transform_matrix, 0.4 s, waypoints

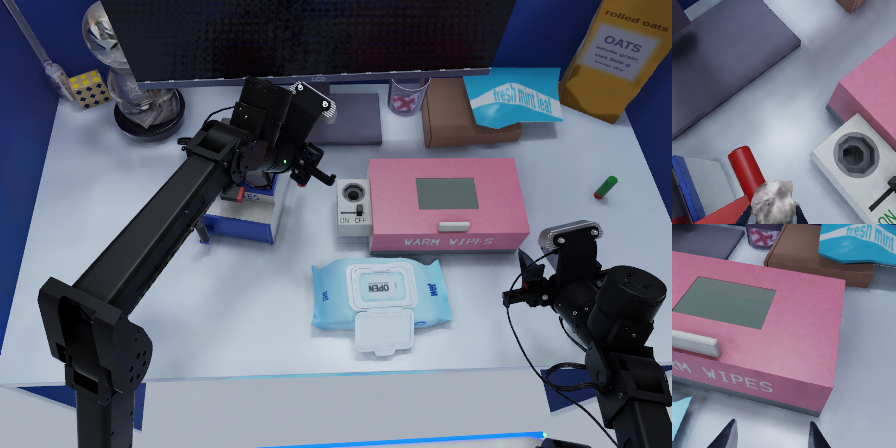R 307 -310 157, 87 15 -47, 17 -99 -1, 35. L 490 22 168, 49 -42 -77, -66 -75 0, 20. Camera 7 20 851, 46 -5 -89, -6 -100 2
right matrix: 0.468 0.171 0.867 0.307 0.076 -0.985 0.153 -0.310 0.881 -0.006 -0.474 0.157; gripper: 0.035
left matrix: 0.573 -0.661 0.486 0.490 -0.508 -0.751 -0.422 0.022 0.643 -0.005 -0.766 0.168; gripper: 0.020

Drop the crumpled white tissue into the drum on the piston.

right matrix: 0.467 0.170 0.867 0.308 0.076 -0.985 0.153 -0.310 0.881 -0.006 -0.474 0.157
left matrix: 0.640 -0.543 0.544 0.509 -0.417 -0.840 -0.348 0.086 0.646 -0.004 -0.764 0.185; gripper: 0.007
